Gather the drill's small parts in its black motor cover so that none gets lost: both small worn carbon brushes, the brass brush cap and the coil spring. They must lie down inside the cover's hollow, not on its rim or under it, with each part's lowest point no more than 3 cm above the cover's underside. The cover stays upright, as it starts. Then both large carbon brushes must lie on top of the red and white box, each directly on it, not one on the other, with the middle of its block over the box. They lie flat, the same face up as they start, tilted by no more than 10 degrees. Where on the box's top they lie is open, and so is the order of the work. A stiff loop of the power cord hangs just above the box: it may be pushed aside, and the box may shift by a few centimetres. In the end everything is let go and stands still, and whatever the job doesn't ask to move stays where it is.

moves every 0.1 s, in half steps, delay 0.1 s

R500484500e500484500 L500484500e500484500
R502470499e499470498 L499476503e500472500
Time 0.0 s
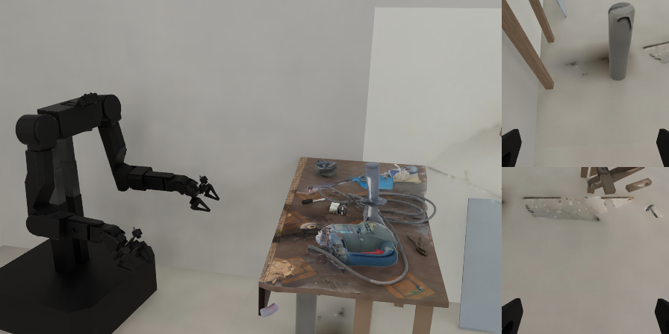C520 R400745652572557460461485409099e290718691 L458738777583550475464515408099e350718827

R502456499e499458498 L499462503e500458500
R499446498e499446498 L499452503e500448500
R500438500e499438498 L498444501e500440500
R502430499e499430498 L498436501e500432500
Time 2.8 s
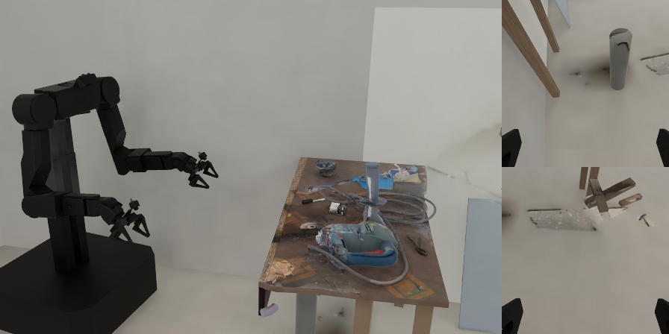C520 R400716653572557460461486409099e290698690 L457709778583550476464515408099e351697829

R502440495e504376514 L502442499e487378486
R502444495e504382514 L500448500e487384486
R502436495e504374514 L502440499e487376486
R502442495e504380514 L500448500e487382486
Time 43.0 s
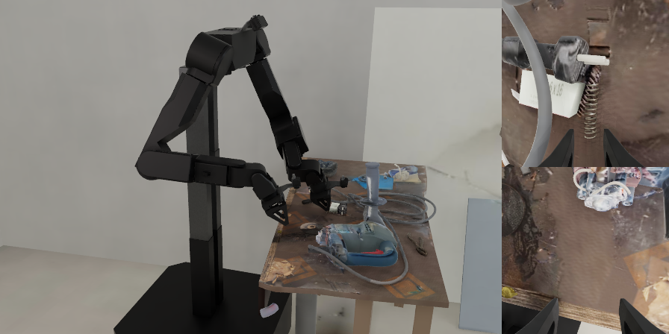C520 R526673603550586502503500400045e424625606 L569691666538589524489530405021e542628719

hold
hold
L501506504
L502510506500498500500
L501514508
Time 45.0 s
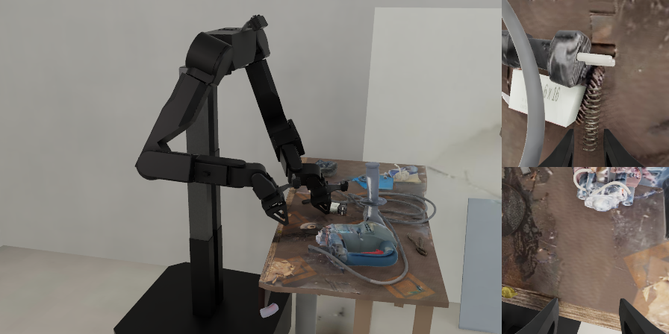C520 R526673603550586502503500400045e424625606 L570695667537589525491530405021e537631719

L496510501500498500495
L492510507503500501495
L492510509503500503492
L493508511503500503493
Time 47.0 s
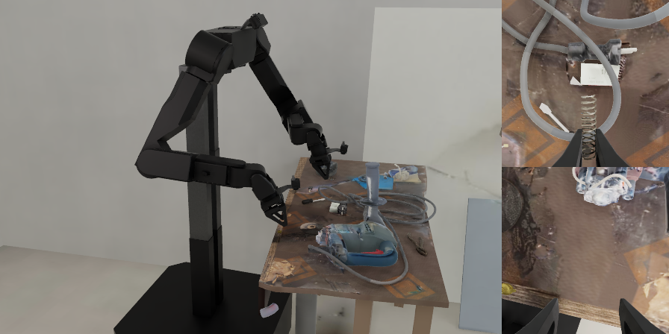C520 R525674603549587501503500400045e424624606 L569667682528596494469503405009e551617755

R503496497 L528494627503546501500
R504496499 L538488626504546499500
R501496497 L535490621504548499500
R502496499 L532496626506548500500
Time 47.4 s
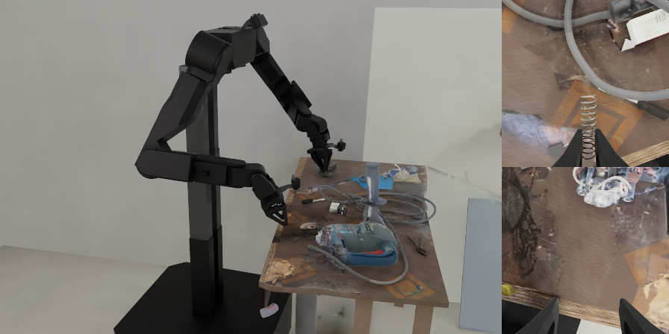C520 R526674603549587501503500400045e424625606 L571669707518597486435501424009e547602784

R503496497 L538500631509548501500
R503496497 L545504635511546501500
R501496497 L553502634510544497500e494418548
L545508635511546501500e493436536
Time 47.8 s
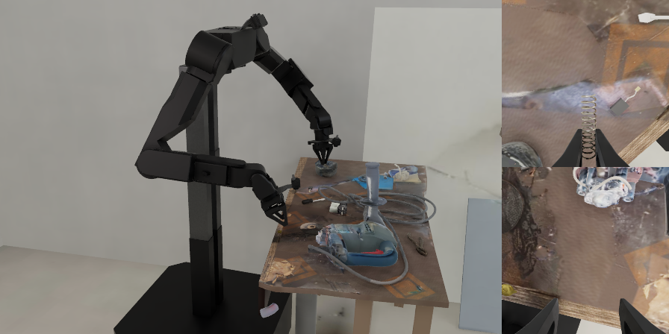C520 R526674603549587501503500400045e424625606 L574670728509598483413500451009e546583799

L546508632512542498500
L553502626511540496500
L551500599507522496500
L540508580505504496500
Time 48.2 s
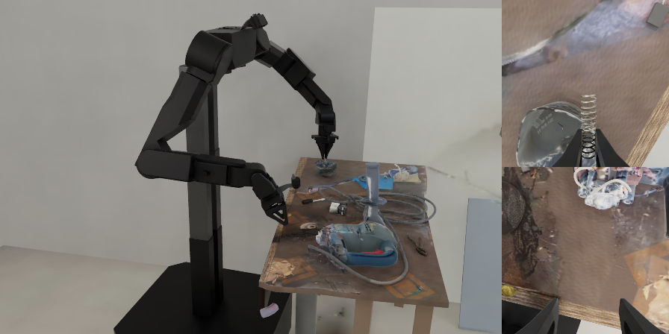C520 R526673603550587502504500400045e424625606 L579673755500599487401498486009e544572804

L528510556
L528506541
L528500529
L523500520
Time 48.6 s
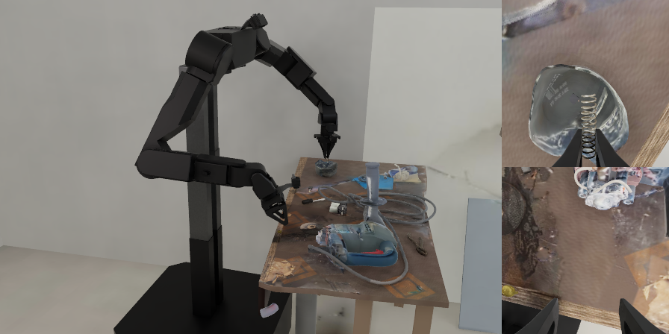C520 R526673603550587502504500400045e424625606 L582677765500599488401498487009e545571804

L520496508
L516494499
L515492493
L515492493
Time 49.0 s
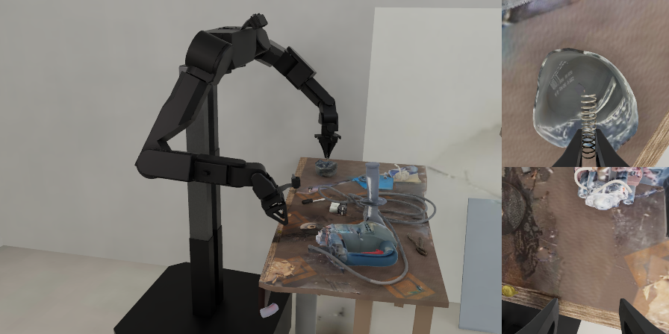C520 R526673603550587502504500400045e424625606 L583677768500599489401498486009e545571804

L515492493
L508494493
L503498495
hold
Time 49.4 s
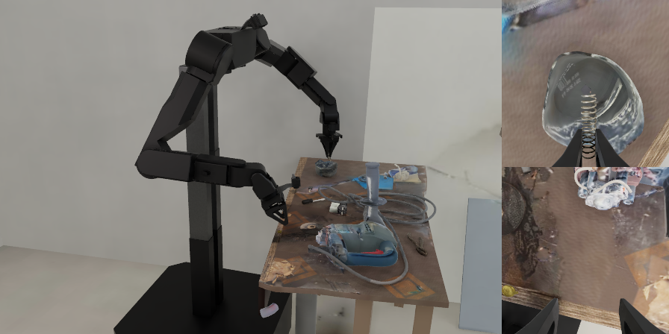C520 R526673603550587502504500400045e424625606 L585676768501599489401500487009e545571804

hold
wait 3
L499506498500508500500
L499512498500514500500
L501522496498520501500
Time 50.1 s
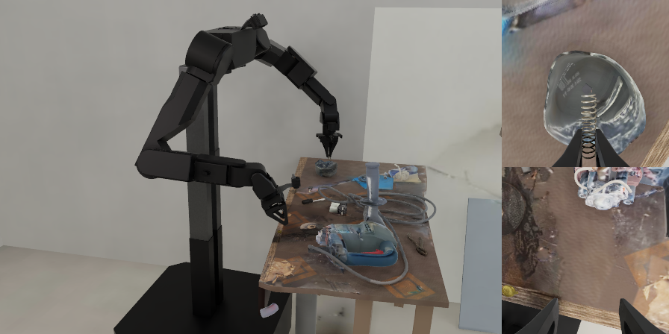C520 R526673603550587502504500400045e424625606 L585676768501599489400501492009e546571804

L502532493500528500500
L504538492501516502500
L502538493499506503500
L503540501
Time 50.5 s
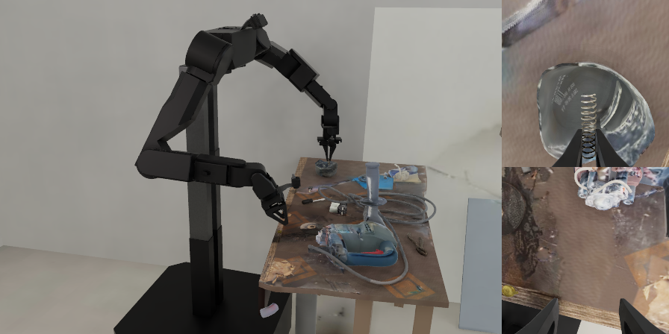C520 R526673603550587502504500400045e424625606 L585681767500599488400501508009e548574801

L501540504
L499536503
L496532501
L495522504501500502514
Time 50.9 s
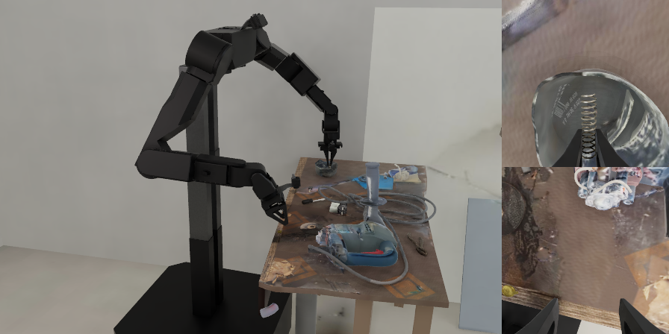C520 R526673603550587502504500400045e424625606 L586686766500599488400501509009e549577799

L493516504501498502512
L493512504501498502507
L492512502
L493512504
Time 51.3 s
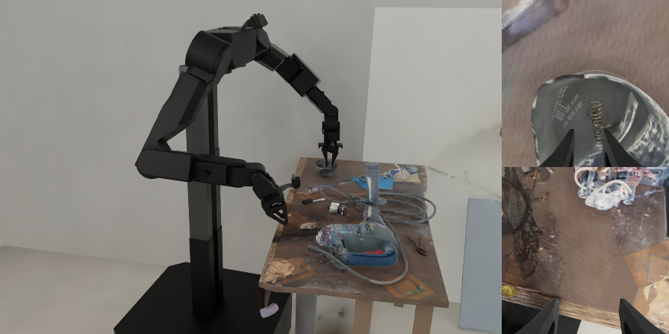C520 R526673603550587502504500400045e424625606 L586687766500599488400502509020e550578798

L493512504
R504504505496492501500 L492496502
R507506510494484502500 L491482499
R512510517489472506500 L495454497
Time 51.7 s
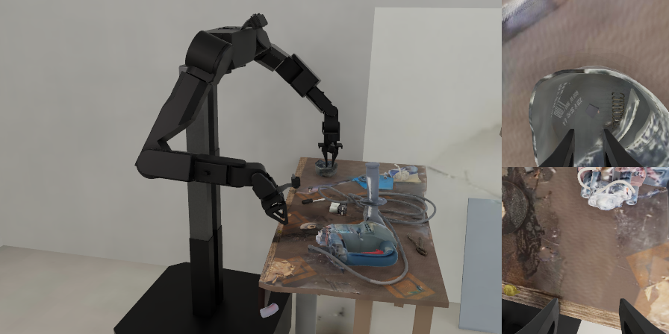C520 R526673605550587503506500400045e425624605 L586687767500599489400501509020e549577799

R518510511483462505500 L498434501
R526512515478454505500 L506434498499496496500
R524520517475450508500 L515442487496490495500
R528520522478448509500 L513454481492486496508
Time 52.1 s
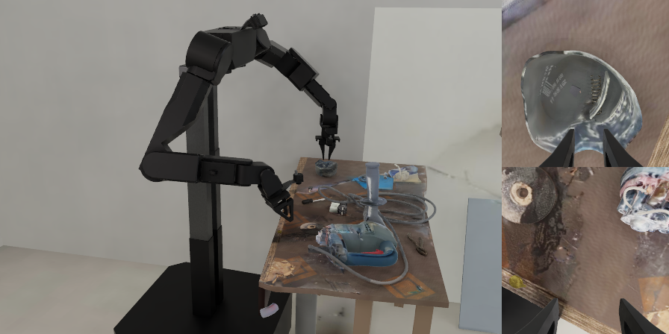C520 R530674611546588508535490407045e431624597 L582679768497600491400498505020e547572803

R531520517476446510500 L511460488492480496508
R533520512475446508500 L509466495494482496508
R535520510475448508500 L501474497497486497505
R536520507475450508500 L494484496497490499505
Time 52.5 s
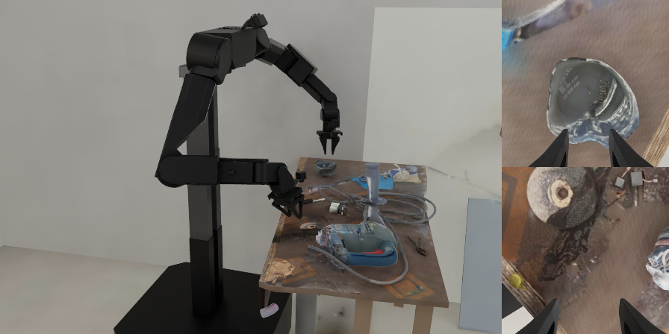C520 R536676618538592511570479431045e445624588 L584672766501599487400500492030e545568805

R536520507475448508500 L494484496497492499500
R539518502473448509500 L497486497498494501500
R540518500473448509500 L500490500
R543516497475450508500 L501492497
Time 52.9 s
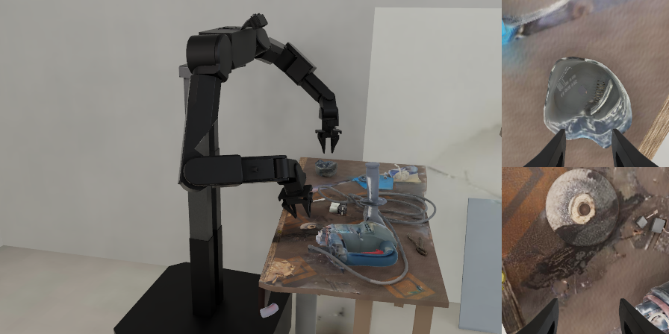C520 R543678622530595509591475468045e463623581 L583671766501599487401500488033e544567806

R544516501476450510500 L503492497
R546516500475450508500 L503492497
R551514509479448507500 L503492497
R550512513480448509495 L502496499
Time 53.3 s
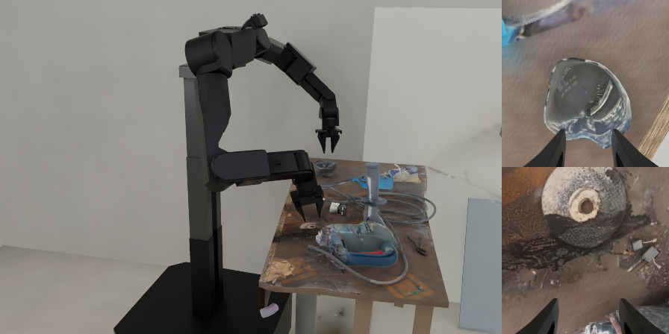C520 R550681622522597503597478510045e483618578 L584671766502599486401500487033e544567806

R553512508477448507495
R552510506477448505500
R547510504475446506500
R545510502475450506500e619428519
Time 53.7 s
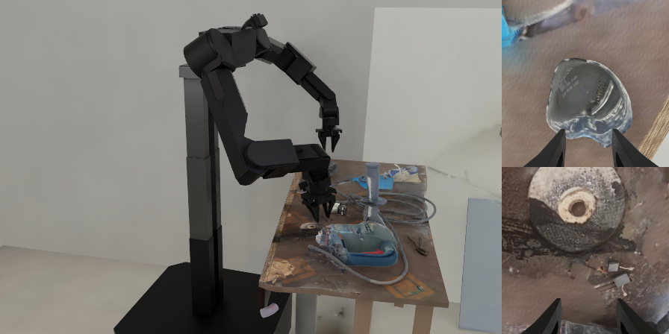C520 R559683625517598497586486549040e505609578 L584670766502599486401500487033e544566806

R545510502477452505500e612428529
R539510496480460504500
R530512495482472504500
R531524492487486500500
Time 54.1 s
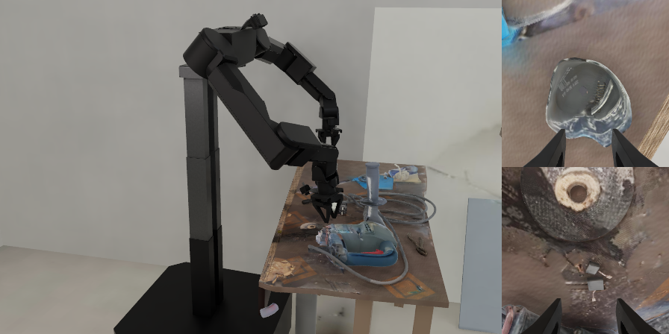C520 R565684627515598491567497574040e524597582 L584670766502599486401500487033e544566806

R538534494495496497500
R532536488
R524532482493500498500
R518526484494500500500
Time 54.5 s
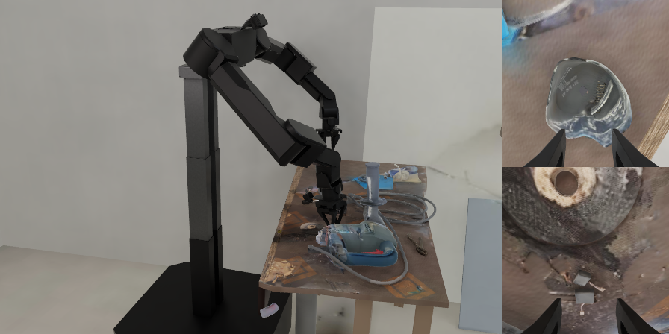C520 R570691627515598490563498577040e529596587 L584670766502599486401500487033e544566806

R514522491
R513512494
R509504495
R508502498
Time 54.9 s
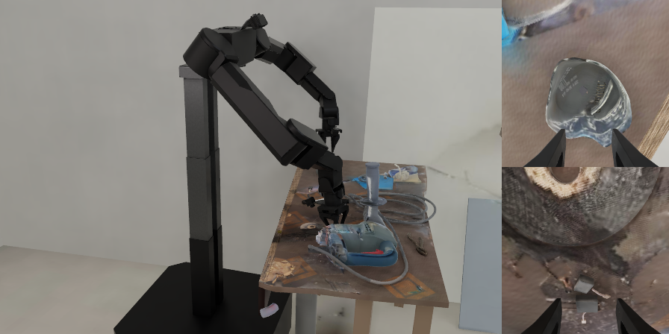C520 R571694625515598488564500577040e530597589 L584670766502599486401500487033e544566806

R506502498
R506502498
R508502498
R506502500
R504500501
hold
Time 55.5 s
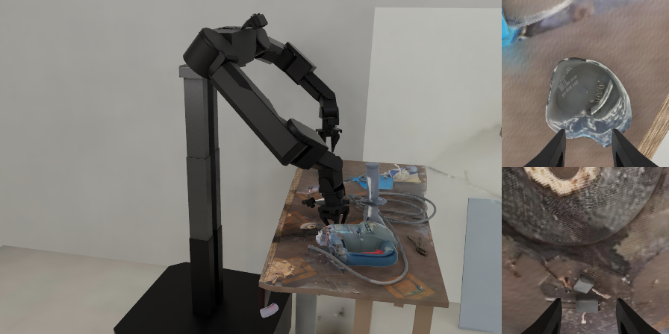C520 R571694625515598488563500577040e530597590 L584670766502599486401500487033e544566806

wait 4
R504506494
R507510489
R503514491
R503516495
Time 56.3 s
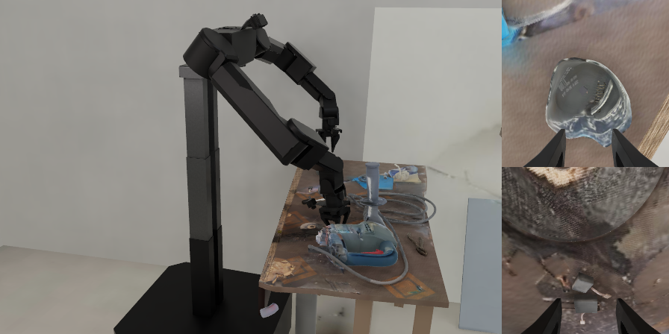C520 R572695624516598488563500577040e531597590 L584670766502599486401500487033e544566806

R498512501500502500495
R494508502500502500495
R490508503503500501492
R490508503503500501492
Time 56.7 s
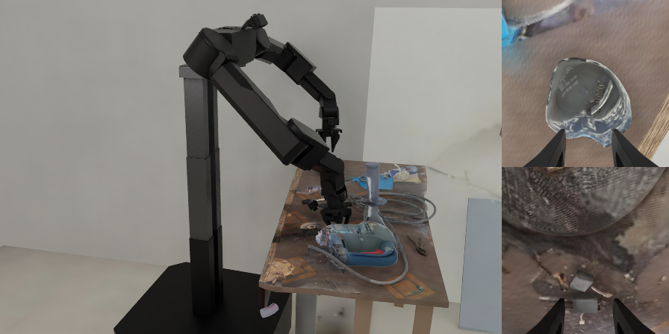C520 R574696624517598487563500577034e531597591 L584670766502599486401500487033e544566806

R490508501501500502492
R488508502501502502492
R494504500501500502492
R490506503503500501492
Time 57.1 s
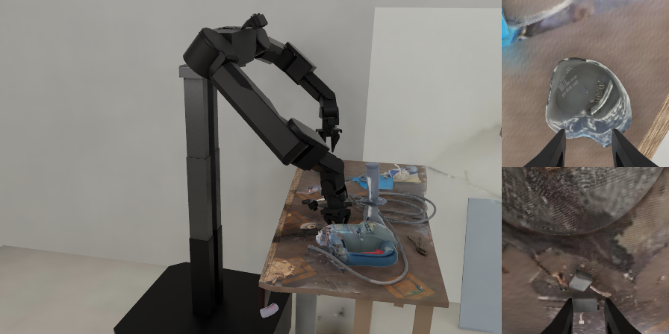C520 R574696624517598487563500577022e531597591 L584670766502599486401500487033e544566806

R494506500500500500492
R492506501501500502493
R492506501501500502493
R494506500501500502495
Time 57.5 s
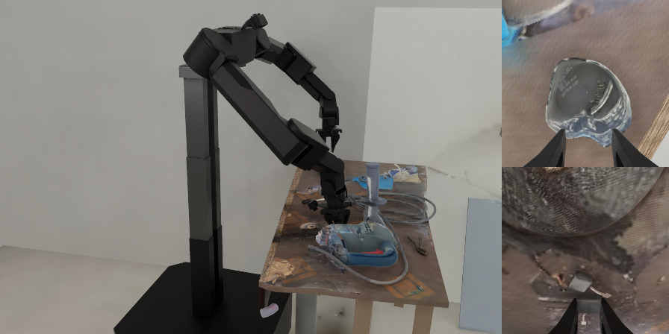C520 R573696624517598487563500577016e531597591 L584670766502599486401500487033e544566806

R494506502501500502495
R494488502500500500506
R494472502
R500444513504504501500
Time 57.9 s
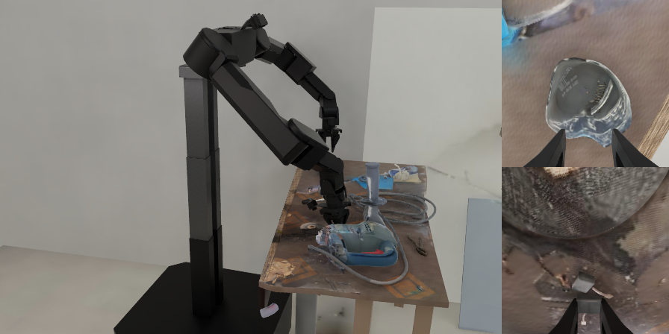C520 R572695625516598486563501578016e531597591 L584670766502599486401500487033e544566806

R508424512502510499500
R523422533504522494500
R530428555506534494500
R524450593510546497500
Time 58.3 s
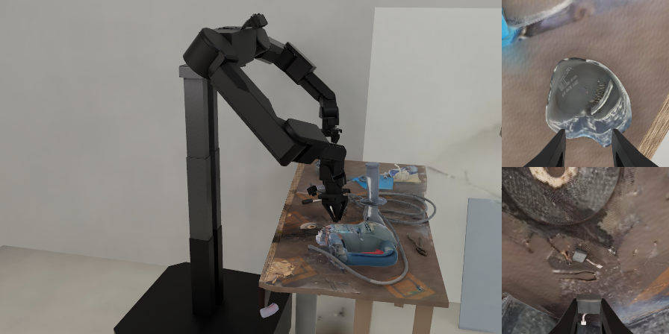C520 R572682627513598483573502569016e528599590 L584670766502599486401500487033e544566806

R515468638517552501500
R517474658521558502500e463618653
R517476644520564502500e473582651
R518484614510562505500
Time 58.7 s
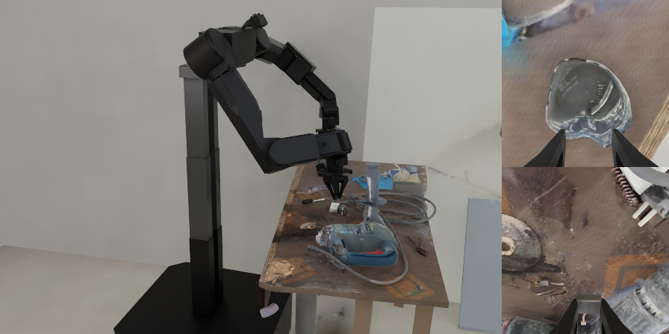C520 R575673651510598484593496537016e520618609 L584670766502599486401500487033e544566806

R505490627516560510500
R516494589495542504500e571446517
R535490562490532495500e552464538
R523514558499530498500
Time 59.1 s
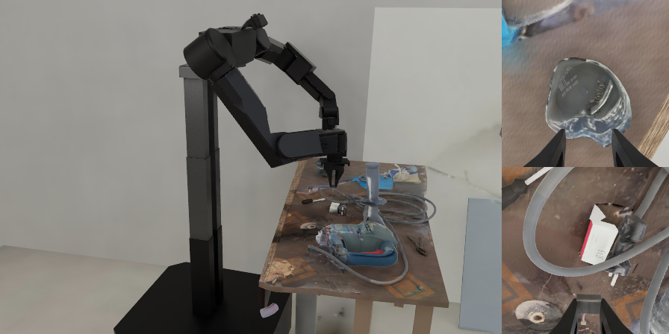C520 R575673674499600491600500494016e526617620 L584670766502599486401500487033e544566806

R512532557502524499500
R507550523501516502500
R499566503499506504500e521484514
R498560486495502504500e523480505
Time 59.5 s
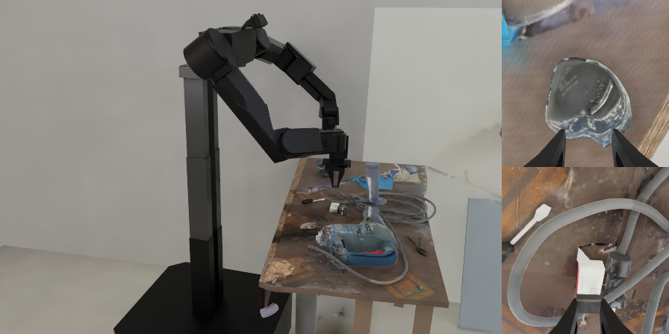C520 R577679684499600495598500478016e528616628 L584670766502599486401500487033e544566806

R509540476492498501500
R525514479494502496500
R524508484494500496500
R519502494
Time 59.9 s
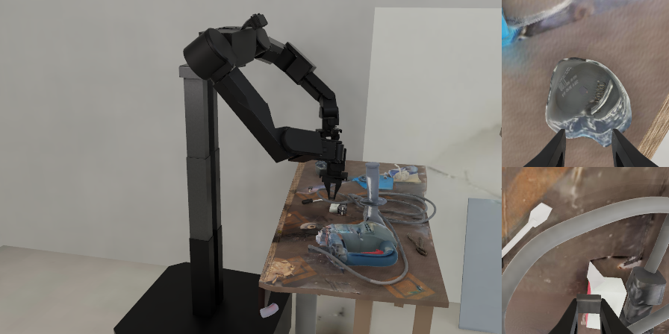C520 R575689681496600494597502478016e530615629 L584670766502599486401500487033e544566806

R519494494
R520490496
R520488496
R520488496
R520488498
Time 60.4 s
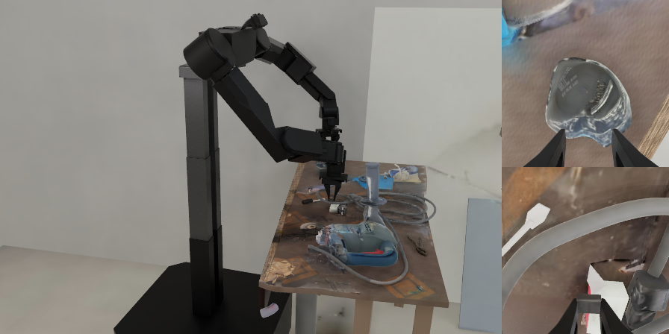C520 R575690681496600494597502478016e530615629 L584670766502599486401500487033e544566806

R516490499
R509494501
R503500501
R503500501
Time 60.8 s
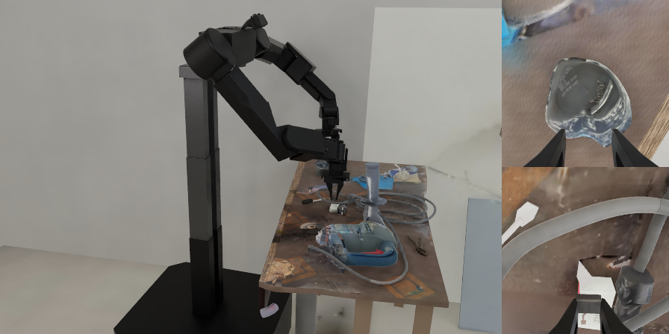C520 R577689681498600493598501478016e531614629 L584670766502599486401500487033e544566806

hold
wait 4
R499504490494500502500
R496508480489498504500
R495510477489498504500
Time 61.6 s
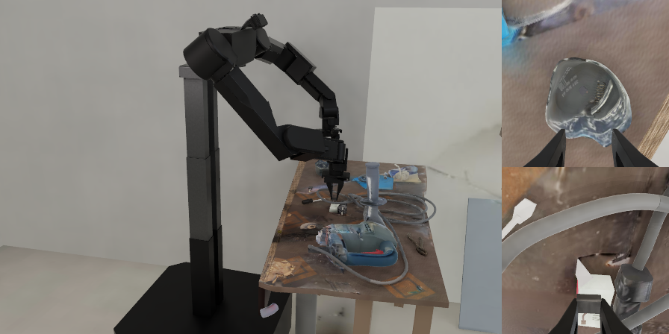C520 R577689680497599490598501479016e531613629 L584670766502599486401500487033e544566806

R495508478490500501500
R496506482492500501500
R495508483492500502500e509492495
R496510480492500502500e510490493
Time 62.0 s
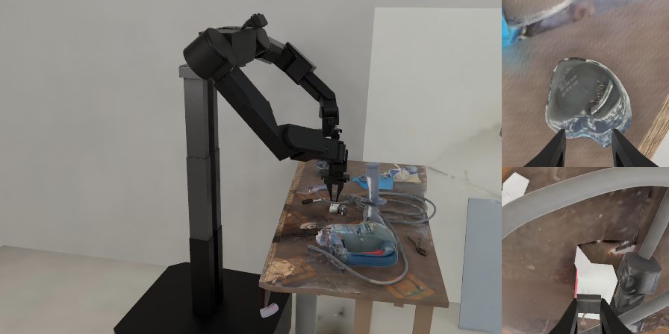C520 R576689677496599484598500480016e532613630 L584670766502599486401500487033e544566806

R498510475492498501500
R495514477
R493514477
R494512481
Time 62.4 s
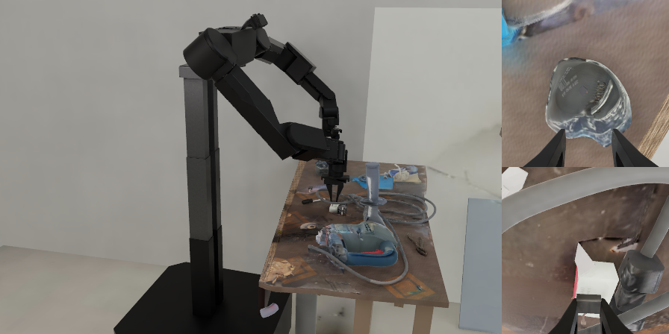C520 R576690676496598481598500481016e533611630 L584670766502599486401500487033e544566806

R494512481
R494512481
R494512481
R494512481
R494512481
R495510485
R496506493
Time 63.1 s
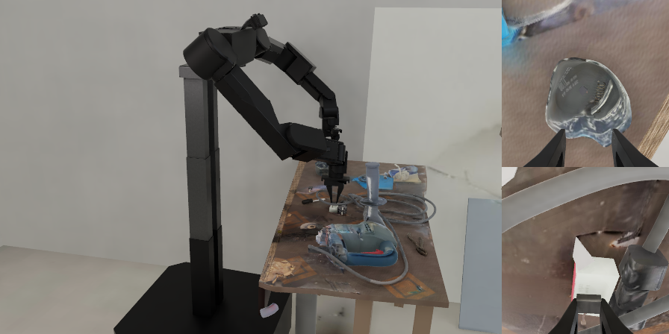C520 R576690674496598481598500481016e533611629 L584670766502599486401500487033e544566806

R497504499
hold
R497502499500500500514
R497502499500500500513
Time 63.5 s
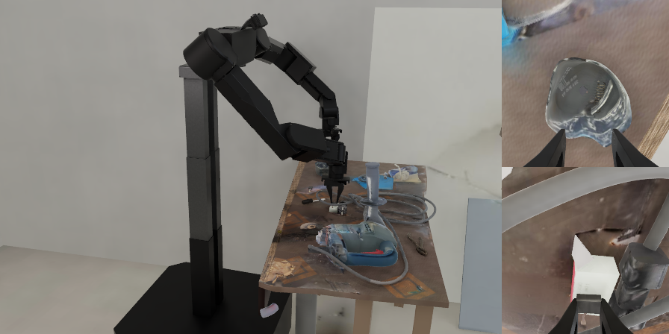C520 R576690674496598480598500480018e533611629 L584670766502599486401500487033e544566806

R497504499501500502508
R499504503
R499502504
hold
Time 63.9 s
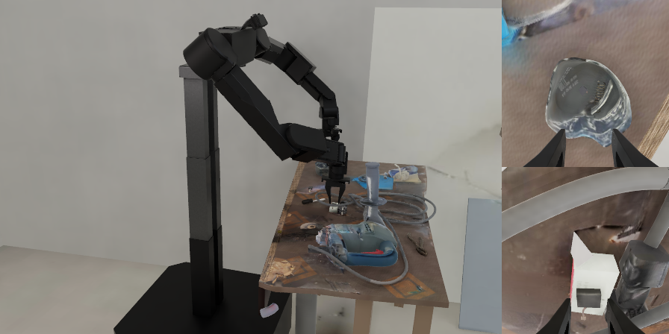C520 R576691673496598480598500480027e533611628 L584670766502599486401500487033e544566806

R499490504
R500480506
R507476527511500496500
R513474546523500493500
R511462553522500495500
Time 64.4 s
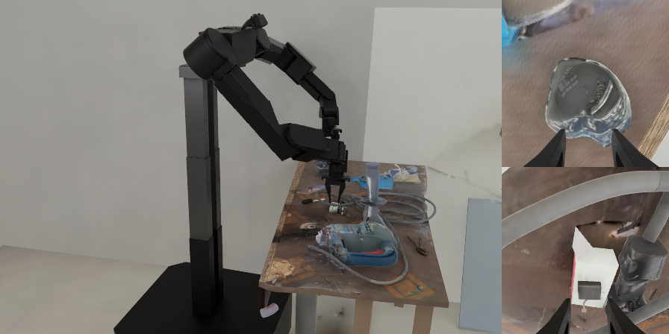C520 R576688675496598482598500481027e533611628 L584670766502599486401500487033e544566806

R508452552518500496500e511490494
R505434541513500496500e509488482
R507416517504498492500
R510418497507504489500 L497498484
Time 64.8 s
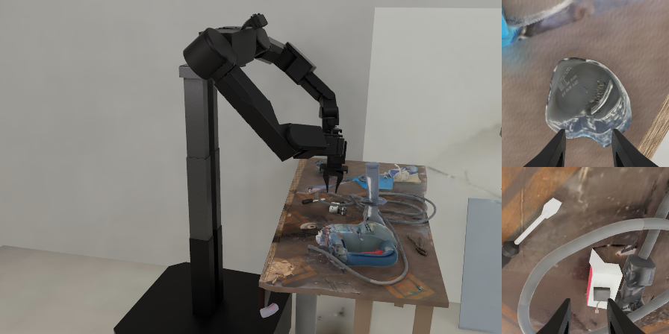C520 R575680682495599490598503479027e533611626 L584670766502599486401500487033e544566806

R503428489510506491500 L495496470497500499500
R480448462512508492500e486494416 L491496433493498498500
R463464445512512492500e473494397 L487498414494496500500
R449480407505508488500 L481502380492500501500
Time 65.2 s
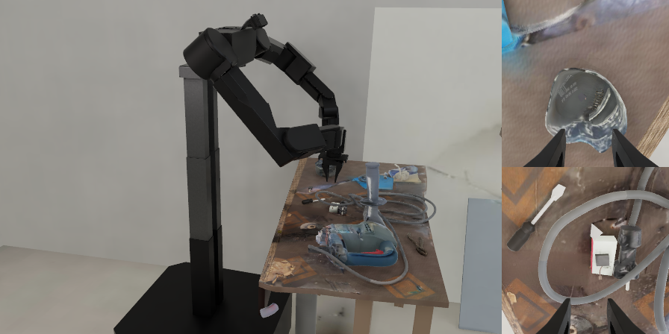C520 R572670677497600496595501470027e529612613 L583669761503599487401501484033e544568806

R444480409511512488500 L479506360490500501500
R429486415514514491500e423498384 L476506350488502502500
R427492416514516491500e425484387 L477506354489500499500
R429488409510512493500 L478504358489498499500
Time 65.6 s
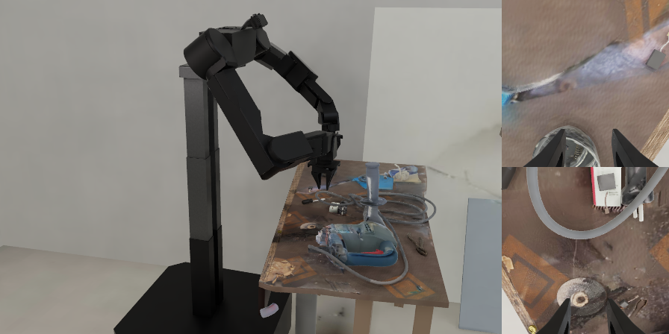C520 R562669655503600500591497458027e516611590 L580670738505599485402501480033e547577800

R429486413512512492500 L474504359490498501500
R425490417513516494500 L477504360490498501500e512588438
R432488410512516492500e403458413 L477504360489498499500e510588432
R437488407512516490500e405446419 L480506362489496499500
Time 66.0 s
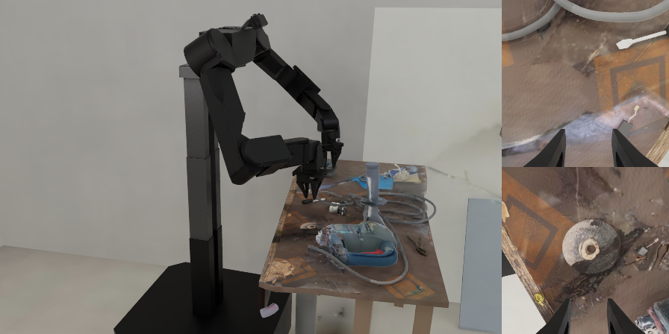C520 R548668635508599506585496447027e497606571 L577671713505598481403501476033e551591790

R432488404508516493500 L478504364492498500500
R424494411511516496500 L485502364493498498500
R432490410511518494500 L487502366492498496500
R436490403508518493500 L491506371494498495500
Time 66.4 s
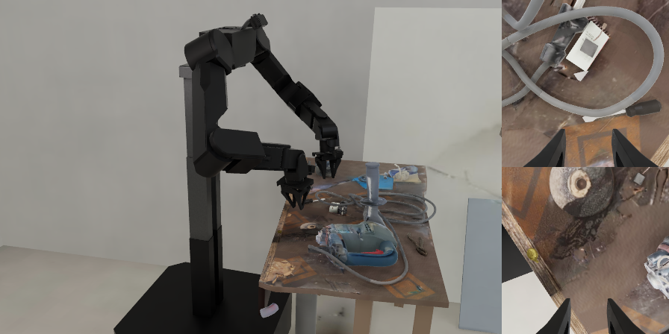C520 R535668614515598511577496436027e477593556 L572671687506597476404499472033e553606773

R433492406509518495500 L491508373497496497500e506556391
R433492406509518495500 L493508372497496499500e504550386
R434492403509518495500 L490506369494494500500
R436496403506518498500 L499508377497494497500
